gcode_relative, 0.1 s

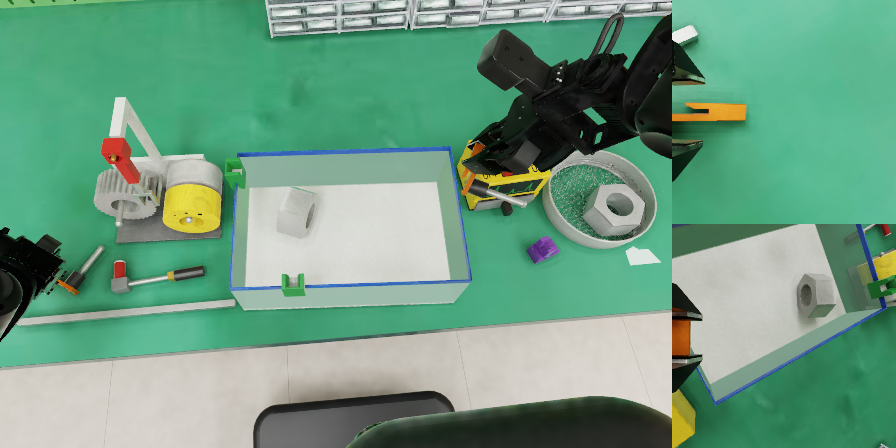R 509 -184 266, 24 42 -87, 88 -48 1, 26. L 477 546 68, 27 42 -86, 84 -54 0, 43. Camera 151 58 862, 41 -4 -91, -10 -99 0

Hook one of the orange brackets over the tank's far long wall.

T1 G91 G1 X5.8 Y3.5 Z1.5 A0.0 B-0.2 C-4.0 S0.0
T2 G91 G1 X0.0 Y0.0 Z0.0 A0.0 B0.0 C0.0 S43.6
